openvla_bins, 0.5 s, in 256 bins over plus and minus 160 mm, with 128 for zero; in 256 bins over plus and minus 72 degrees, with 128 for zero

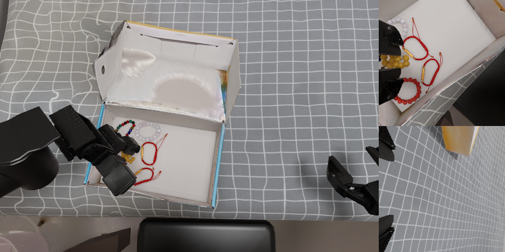R 387 58 651, -15 -65 74, 97 -25 -2, 82. L -168 82 714, 16 28 95, -74 67 -8, 20. Camera 856, -5 -20 -98

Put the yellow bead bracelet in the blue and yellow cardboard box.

128 128 128 128 128 128 255 127 144 188 128 128 128 32
